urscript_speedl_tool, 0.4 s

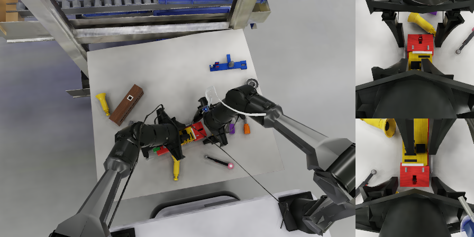R 85 731 168, -35 92 -16, -38 1 92, 69. L 23 700 154, 56 79 23, 38 0 -92, 22. Camera 750, 1 96 27, 100 -1 0

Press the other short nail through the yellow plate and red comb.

speedl(in_tool([0.007, 0.000, -0.041, 0.00, 0.00, 0.00]), a=5) # right
rq_move(48) # right
speedl(in_tool([0.009, 0.003, -0.041, 0.00, -0.01, 0.00]), a=5) # left
rq_move(78) # left
